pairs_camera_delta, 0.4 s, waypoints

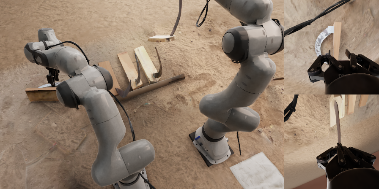R 226 -582 1130, -33 9 94, -94 -3 -33, 4. L -543 -72 1214, -13 78 62, 2 62 -78, 65. Camera 1132, 0 -52 -86

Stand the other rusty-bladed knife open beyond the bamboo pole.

R: position x=+0 y=-3 z=-4 rotation rx=+0.4 ry=-0.3 rz=+0.1 grip=-4 | L: position x=+0 y=+0 z=+0 rotation rx=+0.0 ry=+0.0 rz=-0.1
